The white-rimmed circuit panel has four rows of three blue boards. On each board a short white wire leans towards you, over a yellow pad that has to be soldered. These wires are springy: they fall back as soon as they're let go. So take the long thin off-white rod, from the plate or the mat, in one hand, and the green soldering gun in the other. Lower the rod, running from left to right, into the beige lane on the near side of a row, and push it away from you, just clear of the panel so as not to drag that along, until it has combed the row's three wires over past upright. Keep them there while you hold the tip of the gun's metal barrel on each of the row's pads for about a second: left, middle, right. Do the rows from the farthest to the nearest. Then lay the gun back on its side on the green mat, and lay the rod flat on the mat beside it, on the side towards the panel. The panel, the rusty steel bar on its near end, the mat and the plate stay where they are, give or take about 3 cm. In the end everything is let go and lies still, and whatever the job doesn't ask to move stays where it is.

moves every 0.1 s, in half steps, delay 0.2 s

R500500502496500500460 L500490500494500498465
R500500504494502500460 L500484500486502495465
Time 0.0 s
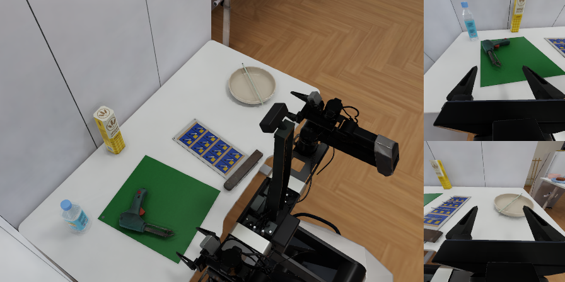C556 R568782486417498555555498583097 L477792351420517557558504581097

R499502510486504497460 L496464502473504490478
R499502514480506495460 L492454506463506484495
R497502516478506493472 L483448513459508482500
R495502516478506493488 L477452517459508480500
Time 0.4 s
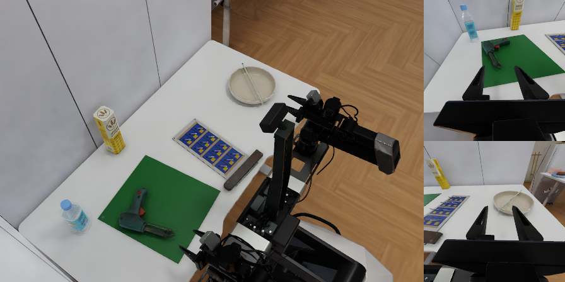C556 R568783487418501557557502582052 L477788351420522557559509580063

R493504516476506493500 L469460522459510480500
R493504516476508493500 L464462526459510480500
R493504516479508491500 L458470532459514478500
R495504518481510491500 L454474535459514480500
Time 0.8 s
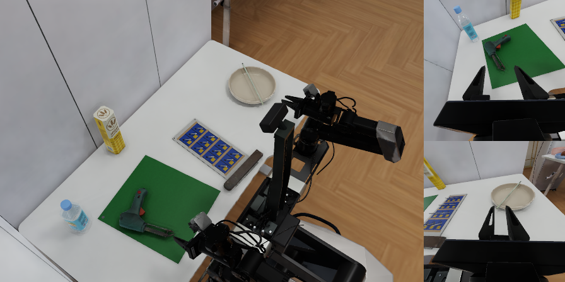C556 R567784490422516560562513578025 L473775353427544552565525571063

R491504515481510489500 L446482535459510478500
R489506515481510489500 L447488543459518478500
R491506521481514489500 L441498545461518478500
R489506519483512489500 L439504546463516478500
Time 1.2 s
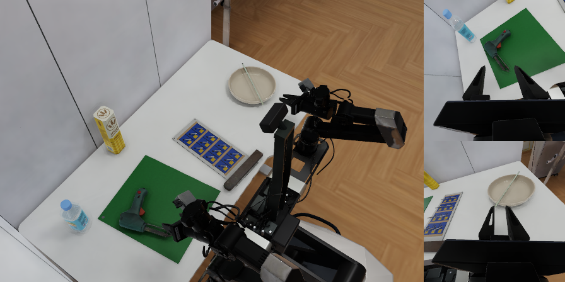C556 R566785493426528561567518572025 L467769358435561546573533560063

R487506519483514487500 L439514546463516478500
R487506519483516487500 L437520548463518478500
R483508517485516487500 L439532548463520476500
R477508515489514485500 L439538548465520476500
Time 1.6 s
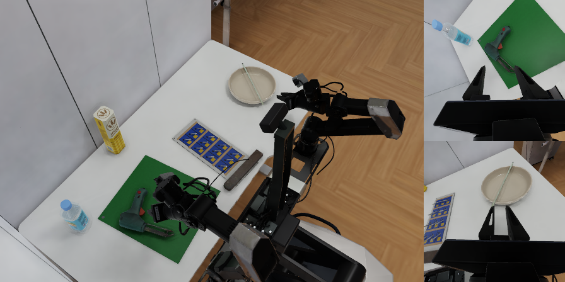C556 R564787498437543565577521560025 L455766367448578536584537540063

R475510515491514485500 L443546547467520476500
R473510514491514485500 L445550545469520476500
R473510514493516484500 L449558543469520476500
R471510514495518482500 L449564541469520478500
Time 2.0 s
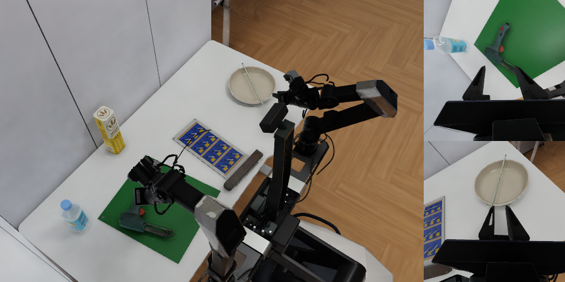C556 R561789501449553568585518549025 L445770376462589525592533521063

R465512512499518482500 L456570539471520478500
R463512510503516484500 L464568534475518478500
R472510504503508488500 L477554523483512483500
R480506501502504492500 L481546515485510485500
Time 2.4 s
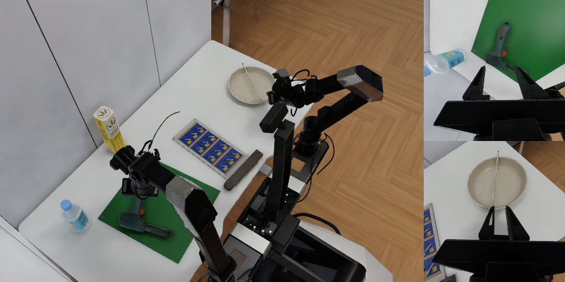C556 R556791505465559573593510536025 L436779383475596513597524503063

R486502501502506496500 L485540511487510487500
R486502501502506496500 L487536511489510489500
R488502501502504496500 L489534509489508489500
R490500501502504498500 L492530508490506491500
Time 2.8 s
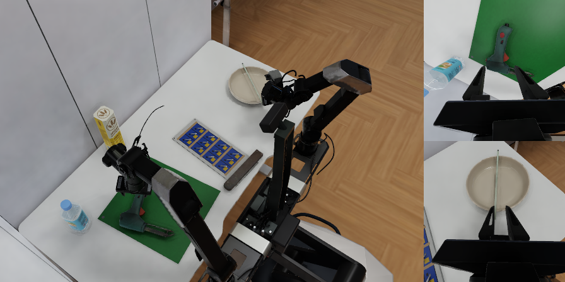C556 R552793505472560575595504532025 L433786387483598506598517495063

R492498502 L494522504494506494500
R494500502502502498500 L498520502494506494500
R496498502 L498518502494504494500
R494498500 L496520504494504494500
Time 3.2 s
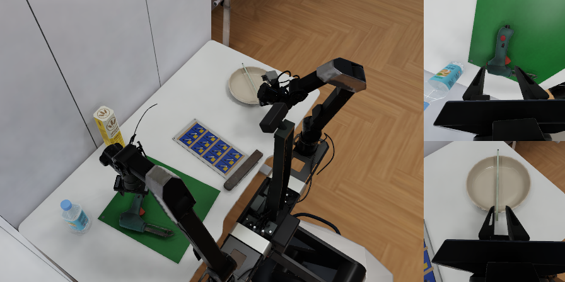C556 R550793505475559576595502530025 L431790388487599503599513491063

R494498500502502500500 L498522504494506494500
R496498500 L498518502494504494500
L500510500496502496500
R498496500 L500506498
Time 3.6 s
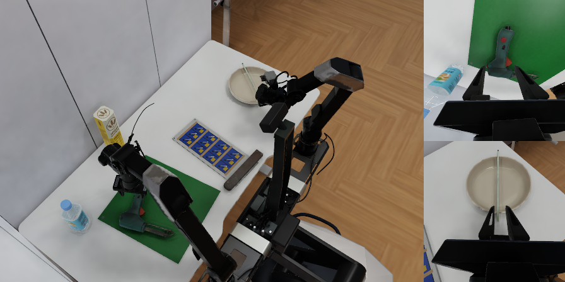C556 R550794505476559577596501530025 L430792389489599501599511488063

L502506498
L502504498
hold
hold
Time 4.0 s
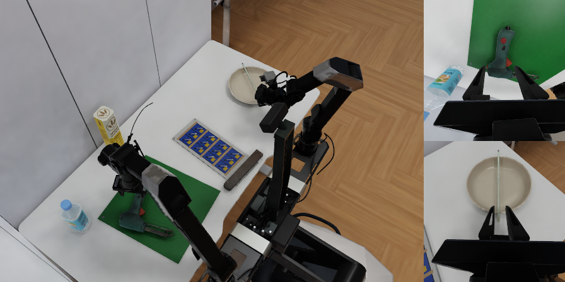C556 R549794505476559577596501529025 L430793389490599500599510488063

R498506504 L502512498496502498500
R498512508 L502520498494502494500
R495526516 L504540498491500489500
R497538520 L504554500489500485500
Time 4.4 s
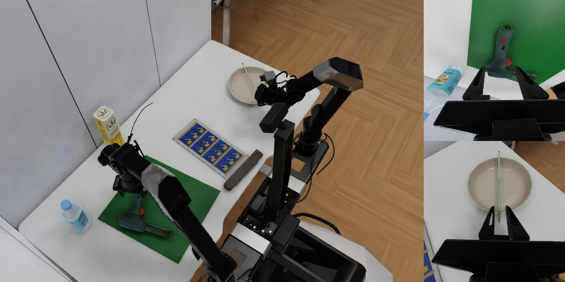C556 R548793506475558577595502530025 L430793389491600499599509487063

R501530514 L504542500491500489500
R501526510498502500500 L504540500494500494500
R497524510 L502538500496500496500
R499524512 L502534498
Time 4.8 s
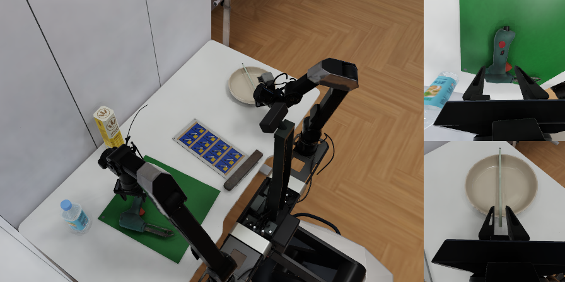C556 R547798508475558577595502530025 L431801389497600493599502486063

R504520508 L502526500
R504516506 L502522498
R502512504 L500516500
R502512502 L500516500
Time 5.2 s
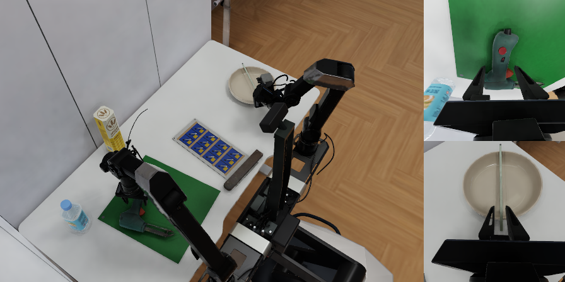C556 R546801510474558577596503529025 L431806389499600492599500486063

R502510502 L500516500
R502508502 L502510500
R500508504 L500508500
R500510504 L500510500
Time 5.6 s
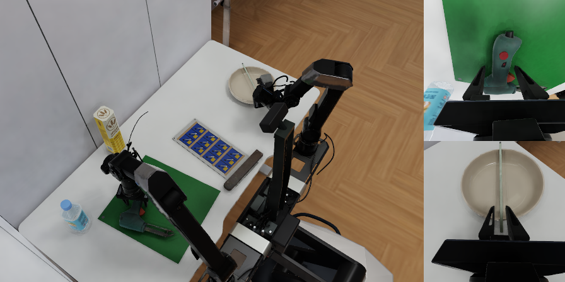C556 R546802511474558577596503529025 L431810389499600492599500486063

R502510502 L500508500
R504506500
R502504500500500498475 L500500500500498500460
R502502500500500500475 L500498500500498500460
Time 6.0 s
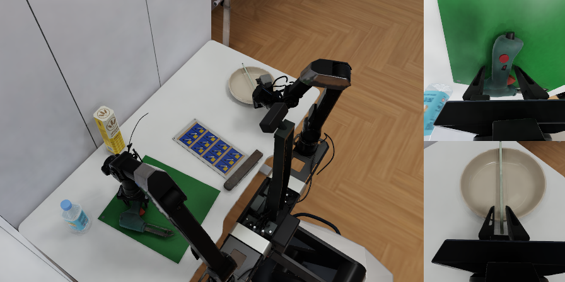C556 R546804511475558577596503529025 L431812389499600492599500486063

R502502500500500500489 L500498500500500500460
R502502500500500500495 L500500500500500500467
R502502500500500498495 L500500500500500500467
R502502500500500498495 L500500500500500500467
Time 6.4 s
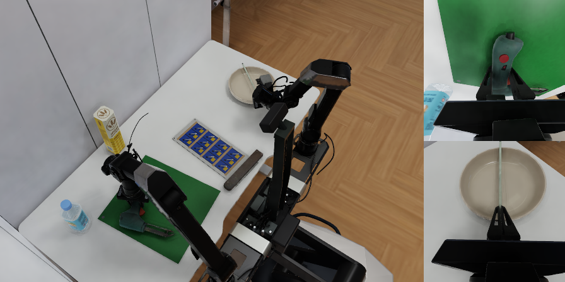C556 R546804511475558577596503529006 L431812389499600492599500486033

R500486500 L500484500
R500472500 L500468500
R492464494500486500495 L503446510506502504490
R477456491502476504495 L507430522512504509490
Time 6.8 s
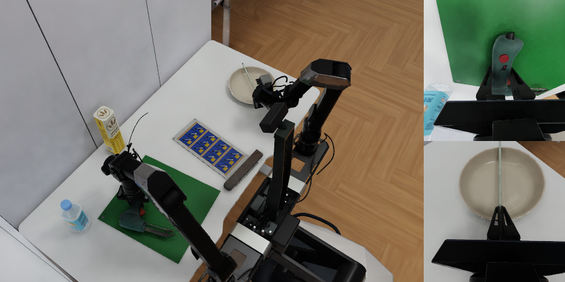C556 R547803511476559577596501529006 L432811389500600491599499486033

R482466493502482506495 L509440521510504509490
R481480491500478504495 L516446531514508509490
R475492486500468502495 L525452544516512507490
R471494486502464504495 L535452556519518509490
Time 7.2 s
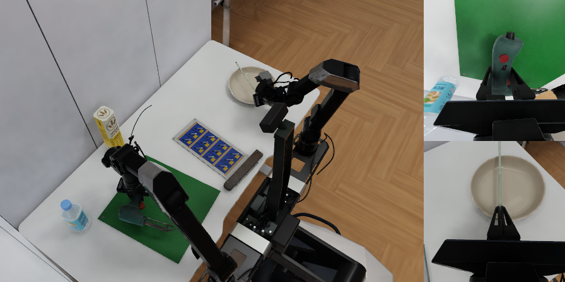C556 R545798509467559574592501540006 L432803391497600494599502484033

R475498484502464502495 L538456560521520509490
R475500484502464502495 L540460561523520509490
R473498486500466502495 L541462559523518509490
R473500486500466502495 L545460559523520511490
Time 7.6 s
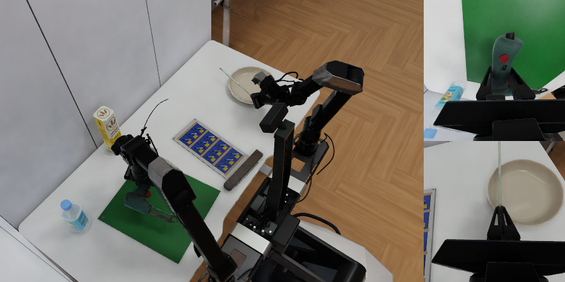C556 R538797505447559561576501565006 L439796402493600506596509474033

R473498486502464502495 L545458557523520511490
R475500486502464502495 L547456557523520509490
R475502488500466500495 L547456555523520509490
R475502488500466500495 L549458555523520509490
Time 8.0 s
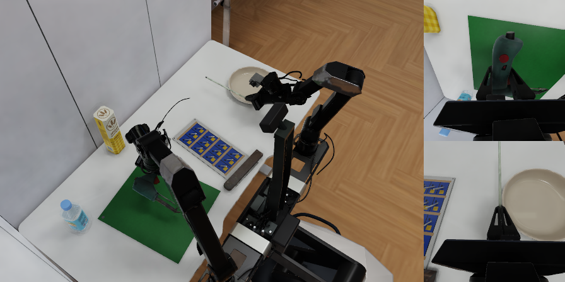C556 R532797502433557547558501582006 L446791412490598519592516465033

R473502488500464500495 L551458553525520510490
R471500488500464502495 L553458551525522512490
R469498490500466502495 L553456549525522512490
R469498490502466502495 L555454549527522512490
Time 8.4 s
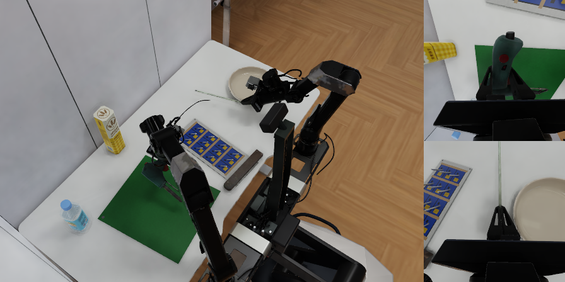C556 R527798497422558524530501595006 L456785423488593535586527456034

R469498488502464500495 L555454547527522510490
R471500488500464500495 L560454544527524510490
R471500488500464500495 L558454543529524512490
R471500488500464500495 L560454542529524512490
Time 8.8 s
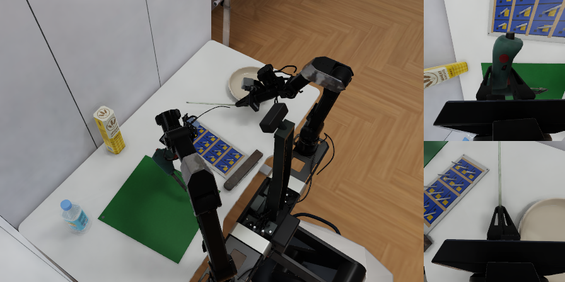C556 R521798493418557502503500600006 L467779433489586550577539450034

R469502488498464500495 L562452540529526510490
R469500488500464500495 L566452540531526510490
R469500488500464500495 L564454538531526512490
R469500486500462500495 L566456534531526512490
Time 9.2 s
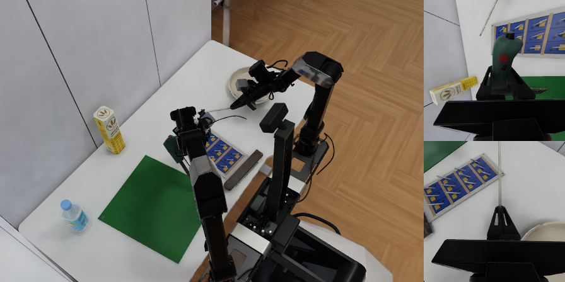C556 R516798490420557480476500597006 L478774441493576565566552446034

R469500488500462500495 L568454532533526512490
R469502486498464498495 L570456530535528512490
R469500486498464498495 L570456528535530512490
R467500484498462500495 L569460524535528512490
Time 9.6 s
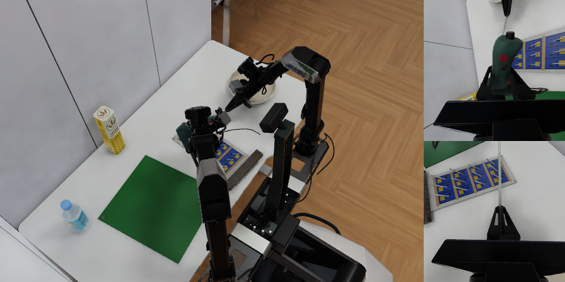C556 R511799487428557460451499587006 L490769448500563578552566446034

R467500484498462500495 L567462522535528510490
R473500486500470500495 L565466518533528510490
R479500491500480498495 L555470513531526510490
R486500493500486500495 L540474508526518508490
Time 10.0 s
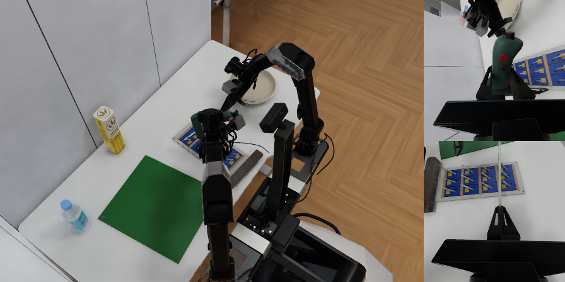C556 R506799484441557443431500572006 L503765453513547587537579452034

R492496498498494500495 L532476506522514505490
R496498498 L528476508522514507490
L528476508520514507490
L522480505518512505490
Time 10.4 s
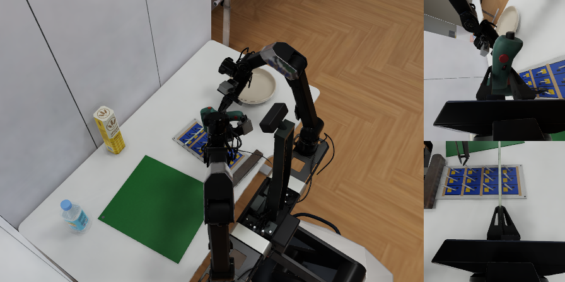C556 R505799483445557438425500566006 L510764454521537590529586458034

L520484505516510503490
L512486505510506503490
L512486505510506503490
L514482505514508503490
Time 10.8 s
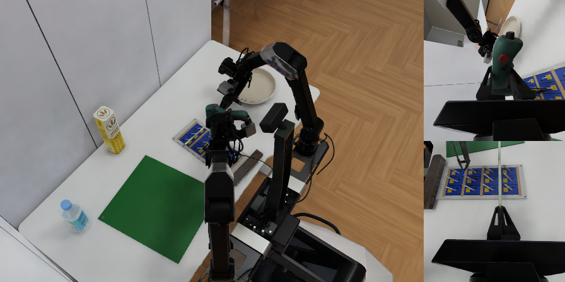C556 R504799482446557438425500566006 L515762455527530592523590464034

L518482505516510505490
L514486505512506505490
L508486504508504502490
L502484502508502500490
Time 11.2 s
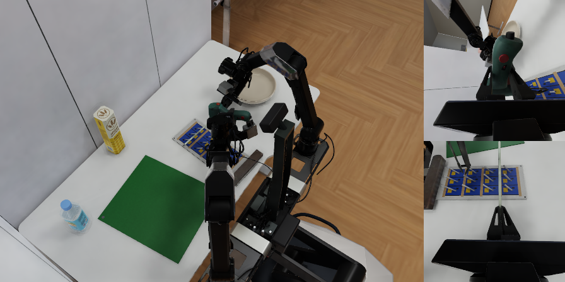C556 R504799482446557438425500566006 L517762456531526591520592467034

L500482502508502500490
L500482502508500500490
L500482502508500500490
L500484500
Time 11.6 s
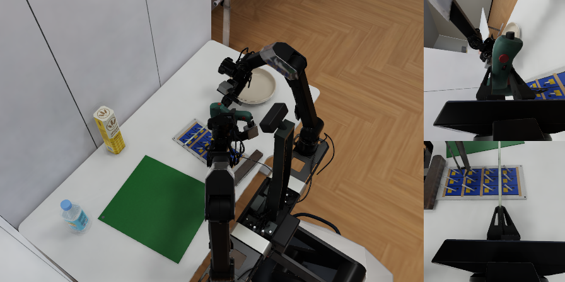C556 R504799482446557438425500566006 L518762456532526591520592467034

L500490500
L500492500
L498494500
L500494500
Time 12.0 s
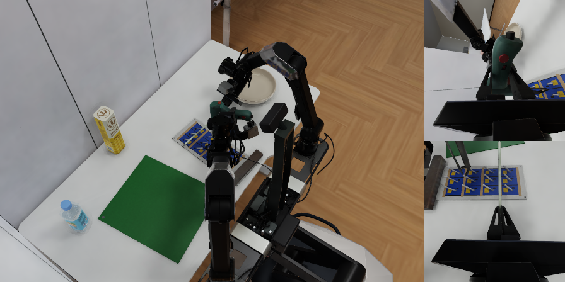C556 R504799482446557438425500566006 L518761456532524592520593469034

hold
hold
hold
hold
